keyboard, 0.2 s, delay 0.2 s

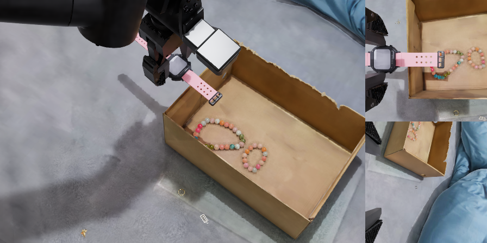R 257 637 79, 28 58 76, 94 1 -35, 82. L -13 669 485, 6 98 17, -69 16 -71, 44. Camera 840, 0 88 48, 100 0 0

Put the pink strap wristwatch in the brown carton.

L> d27 r4 s8 i1 l1 x14
